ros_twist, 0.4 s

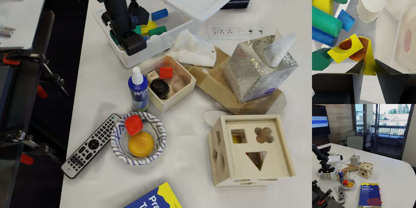R 338 212 59, 9 -8 -99, 45 -88 12, 17. Camera 395 -276 614, 3 45 -89, 100 -7 0

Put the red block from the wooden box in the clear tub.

twist: {linear: {x: 0.001, y: 0.000, z: 0.000}, angular: {x: 0.00, y: -0.01, z: 0.00}}
gripper: {position: 0.029}
